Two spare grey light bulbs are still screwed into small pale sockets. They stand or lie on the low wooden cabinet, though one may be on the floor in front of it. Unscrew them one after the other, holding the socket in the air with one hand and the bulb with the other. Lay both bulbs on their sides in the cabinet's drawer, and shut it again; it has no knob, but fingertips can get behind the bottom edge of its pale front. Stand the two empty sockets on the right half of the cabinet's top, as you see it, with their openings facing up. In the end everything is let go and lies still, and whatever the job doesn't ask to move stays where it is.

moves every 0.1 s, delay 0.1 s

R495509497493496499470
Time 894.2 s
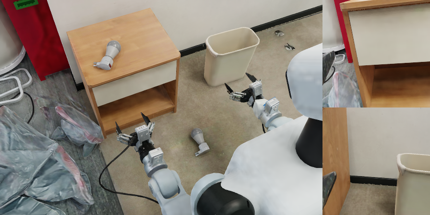C556 R571750462458509590590489543102e645740313 L463746413457504590590508543102e536741263

R490518493486492498470
R489517493484492497479e531498525
R489518493484492497495e533498532
R485520491484491496500
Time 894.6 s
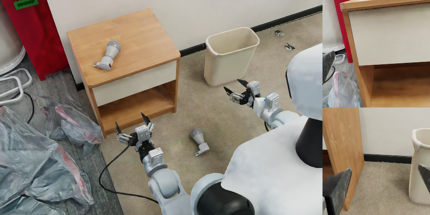C556 R567760458449531580584498554073e652740320 L463746413457504590590508543102e536741263

R485523491483493496500
R485523492484494496500e508504532
R485524492483495496500e508504537
R486529491483496494500
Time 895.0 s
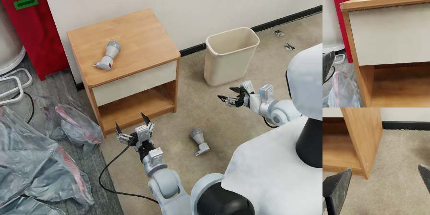C556 R561771453445554564579509561073e659739336 L463746413457504590590508543102e536741263

R485528491484497494500
R488533491484497490500e539468592
R486534491484498490500e517472583
R492519497492499494500
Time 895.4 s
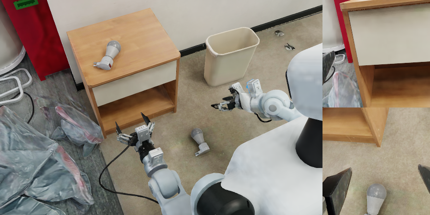C556 R555784449449573546579518559073e670732363 L463746413457504590590508543102e536741263

R493519497493500494500
R490529492488502492500e487490545
R492520497492501494500e490488539
R494520499493501493500
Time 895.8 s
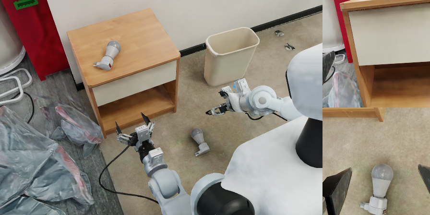C556 R551792446456582537581519555073e666728381 L463746413457504590590508543102e536741263

R491530493488503490500
R490522495491502493500e478496530
R493522499493502492500e476497525
R493530495490504489500
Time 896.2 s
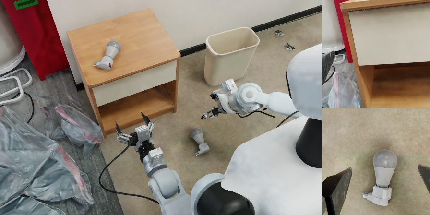C556 R549802443468591525585517549073e657728391 L463746413457504590590508543102e536741263

R491524495492503492500
R493523497493504492500
R495526496492504491500e469497520
R491524495493503492500e469494521
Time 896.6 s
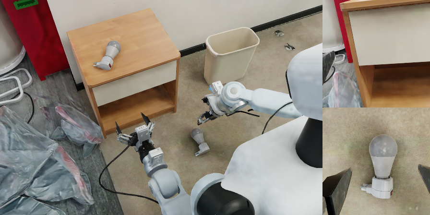C556 R544813439479597513589513543073e645729397 L463746413457504590590508543102e536741263

R499514503497502494500
R498512500497502495500
R498513498496502495500e483492514
R495512497496502496500e484488517
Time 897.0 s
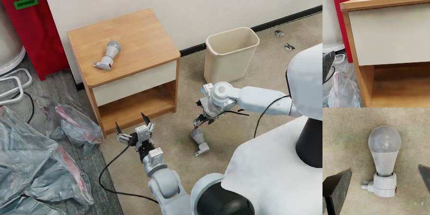C556 R542819438487599508592509539073e637727402 L463746413457504590590508543102e536741263

R499510503498502496500
R499509500498501497500
R499508498498501497500e490490512
R499507499498501497500e489486516
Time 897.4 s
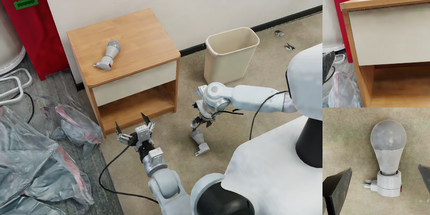C556 R542823437492600504593506537073e631725406 L463746413457504590590508543102e536741263

R499506503499501497500
R499506501499501497500
R499504499e494494507
Re498493507
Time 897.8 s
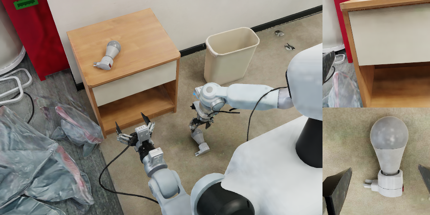C556 R541824437495600503593504536073e628722409 L463746413457504590590508543102e536741263

R501500503
R502500502
hold
hold
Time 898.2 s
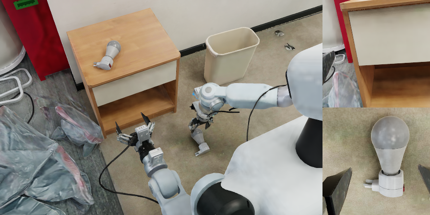C556 R541824438496600503593503536073e627721411 L463746413457504590590508543102e536741263

hold
hold
R504513494
R507526488501500501500
R512534484
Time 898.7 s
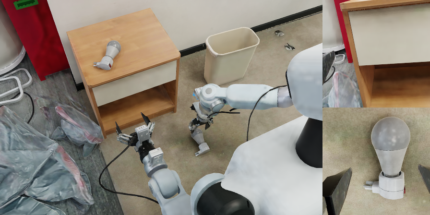C556 R542829436494600504593504536073e628721410 L463746413457504590590508543102e536741263

R510525487e501499501
R507520491501499499500e499496504
R506517495
R506517493
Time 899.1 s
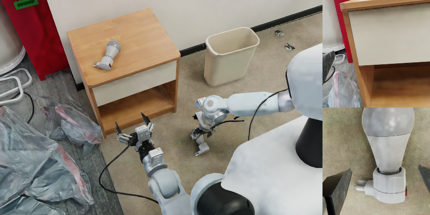C556 R545837432494600505593504536073e628722409 L463746413457504590590508543102e536741263

R504514492
R503511494e499498502
R503509495e499496504
R502507498501499500500
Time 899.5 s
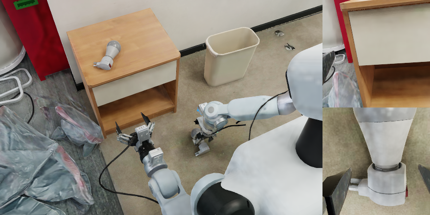C556 R547843429495600505593503537073e628723409 L463746413457504590590508543102e536741263

R501506498
R502507496
R502507495
R501505496e498496504
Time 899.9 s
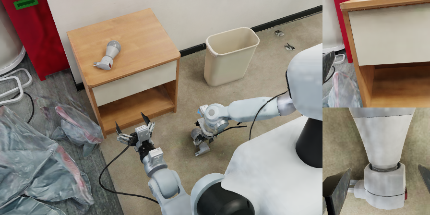C556 R547845428495600505593503537073e628723409 L463746413457504590590508543102e536741263

R500503498500500501460e498495505
R499500501501500500460
R500500501500500500460
R499500500500499500460
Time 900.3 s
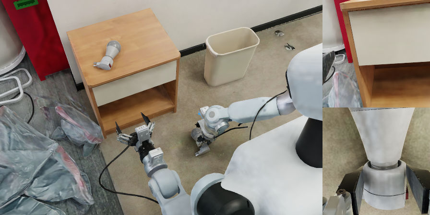C556 R547846428494600506593503537044e628722410 L463746413457504590590508543102e536741263

R499500500500499500460
R500500500500500500460
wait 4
R503487492 L500500503499500504500
R507474485 L501499506499500509500
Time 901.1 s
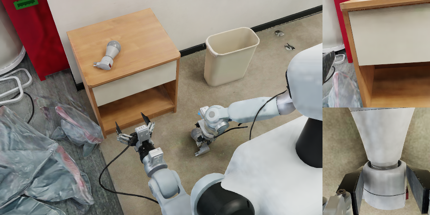C556 R549845427495600506593503537044e630721410 L463746413457503590590511543102e534741263

R505471483 L501499508499501509500e469500494
R496468490503496504490 L502501508499501508500e461499492
R491464497506492506490 L503500510499501510500
R491466499507491505490 L504501510499501509500
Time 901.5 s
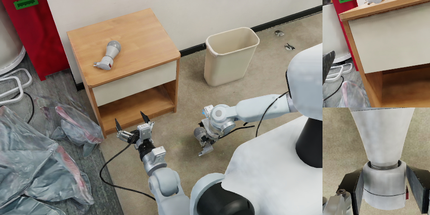C556 R549832424491599510591505542044e637717412 L464746416457498590588524542102e525741262

R489468500507491505490 L501500508499500508500e473499500
R488466502507491505490 L501500508499500509500e468498499
R487465504507491506490 L504501510498501509500
R487465504508491506490 L503502509499501509500
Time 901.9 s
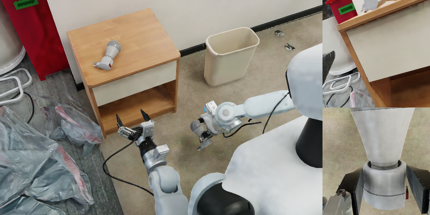C556 R544819425482597519584505554044e642712414 L464746420458494590584536542102e516742263

R487466504508491505490 L501501508499500509500
R487466504508491504490 L500502508499499509500e482500506
R488465505509491504490 L501501509499499509500e481500507
R488465504509491505490 L502503509498500510500
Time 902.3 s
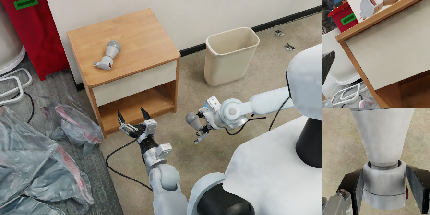C556 R539805428473592528576503564044e646707416 L464745423458489590578547542102e512742266

R489468502508491504490 L502503508499500509500
R489468502508491504490 L500503508499499509500
R488466503509491504490 L501504509499499510500
R490470503508492504490 L501504508499499509500
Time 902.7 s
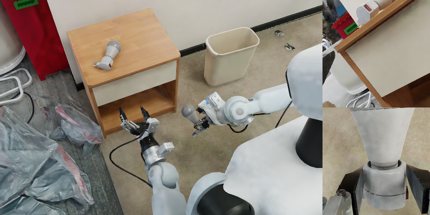C556 R534791430464586535567498574044e648703418 L465746426459484590569559542102e509743269

R489469502509492504490 L501505508499499508500e489501509
R489467503510491503490 L501504509499499510500e488501511
R490471502509492503490 L501505508498499509500
R490472503510493503490 L501507508499498508500
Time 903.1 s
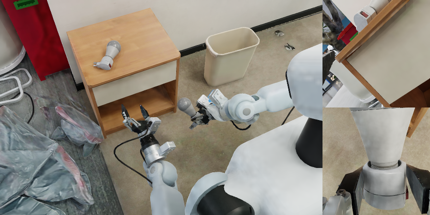C556 R530779432455579542559490580044e650698420 L466748429460481590560568542102e506744273

R489470502511492503490 L501506509499498510500
R490474502509493503490e501484507 L501506508499499508500
R491474503509493503490e501482507 L500507508499498509500
R489469505512491503490 L501508510499497511500
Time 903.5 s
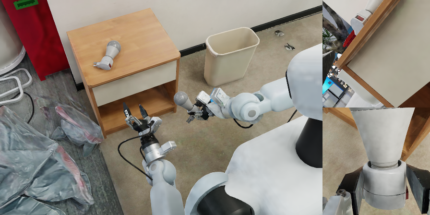C556 R525768434447570548550480584044e651694421 L466750432461475589549576543102e504745278

R491475503509493503490 L501508508499498508500e491501512
R491476502509494502490 L500509508499498508500e490500512
R489471504513492503490 L501509510499498511500
R491477503510494502490 L501508508499498508500
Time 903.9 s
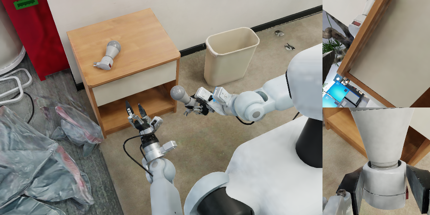C556 R521757436440561552543470585044e651690423 L467752435461471588538582543102e503746283

R492480502509495502490e496486506 L501510508499497508500
R487471505513493503490e495484507 L501511510499497511500
R490478503510495502490 L501510508499498507500
R491480502510495502490 L499511507499497508500
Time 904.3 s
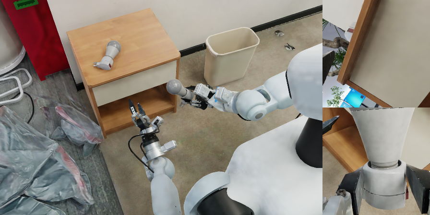C556 R516746438433549556537457582044e650684425 L467756439462467586524587544102e502747291

R487473503514493502490 L502512510499496512500e493500522
R485468505517492503490 L501516512498496513500e492500527
R485470505517492503490 L502517513498496513500
R492485503509496502490 L500512507499497507500
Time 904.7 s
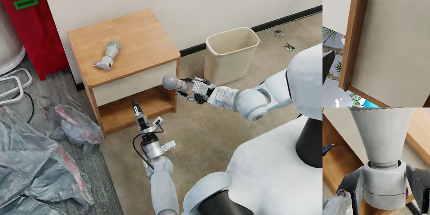C556 R511734440425533558530439574044e648681426 L468761443464461584505590544102e501747299

R493486504508497502490 L501511507499498506500
R491482503511497502490e491488505 L500510507499497509500
R490481504510497502490e490487506 L500511508499497508500e496498522
R494489502506498501490 L500507505500498504500e493497514
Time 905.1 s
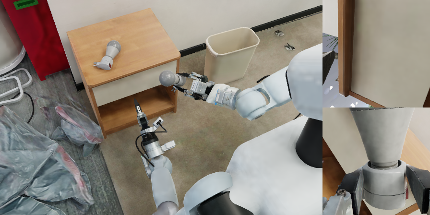C556 R507727441422523558529431566044e646678428 L468765445464458583495590543102e501747306

R496492503505498501490 L501506505499499504500
R495491502506498501490 L501505504499499505500
R496491503505499501490 L500505503500498504500
R496492502504499501490 L501504504500498503500
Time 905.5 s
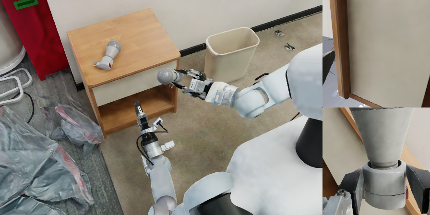C556 R505724442420519557528427562044e645676428 L468766446465456583489590543102e500747311

R497493502504499501490 L501504504500499503500
R497493502505499501490 L500504503500499503500
R497493502504499501490e494491503 L500504503499499503500
R497494502503499500490e494491503 L501503503500499503500e495497509
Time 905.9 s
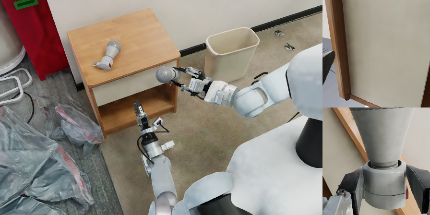C556 R504721443419514557528423558044e644675429 L468768448465455582484589542102e501746315

R498496501 L501501501e495497507
L502501502
hold
hold
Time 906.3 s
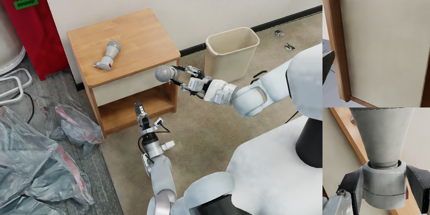C556 R503720443419513557528423557044e643673429 L469769448465454582483589543102e501746319

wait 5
L497498515
L494497529
L493495535
L490494533
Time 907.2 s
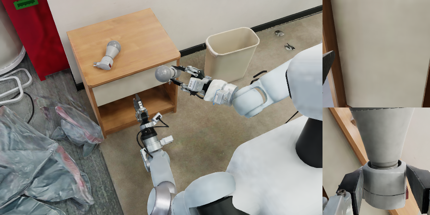C556 R503720443419513557527422557044e643673429 L467767457466453582483588543102e501743327

L486491531
L489491522e496489522
L495492510
L501493503
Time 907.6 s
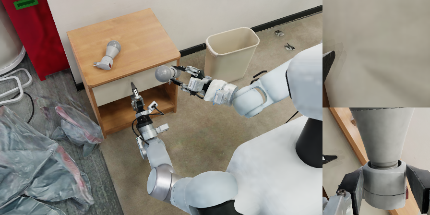C556 R503720443419513557527422557044e643673429 L463763466465454582482589543102e501739337

L504495496
L507497490
L511498479
L515498471
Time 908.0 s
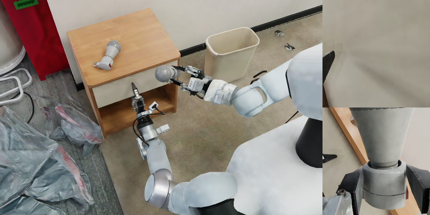C556 R503720443419513557527422557044e643673429 L464763462465455582483589542102e499742330

L512497478
L512497478e491504471
L515498472e490504465
L519497466
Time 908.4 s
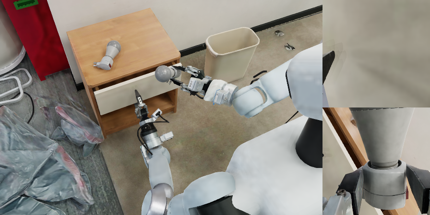C556 R503720443419513557527422557044e643673429 L469763452465455582482589542102e496744317

L512497479
L512498479
L514498472
L518497466
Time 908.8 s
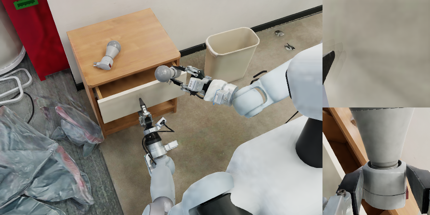C556 R503720443419513557527422557044e643673429 L473763441465455582483589542102e495745306

L512498477
L512498477
L515498471
L517498467
